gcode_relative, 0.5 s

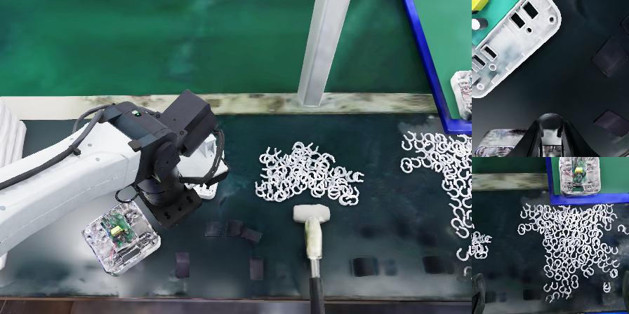R 275 -356 308, 47 -1 -88, -1 -100 1, 98. L 239 129 61, 1 0 -100, -78 -62 0, 17. Camera 21 13 712, 43 2 -90, 1 -100 -2

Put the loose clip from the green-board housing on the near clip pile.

T2 G91 G1 X37.5 Y-117.5 Z-10.2 A-5.5 B-3.0 C7.3 S10.2
